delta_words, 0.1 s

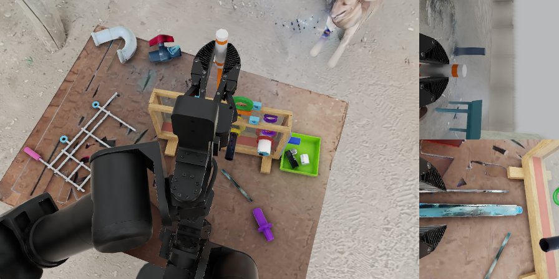R -50 788 142, -1 88 48, 96 14 -23, 48. L 18 463 351, 20 3 98, 98 0 -20, 18. Camera 845, 0 92 39, 100 0 0

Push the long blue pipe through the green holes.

R left 2 down 4 near 3 tipnear 2 close 1 L right 0 tipaway 0 close 18
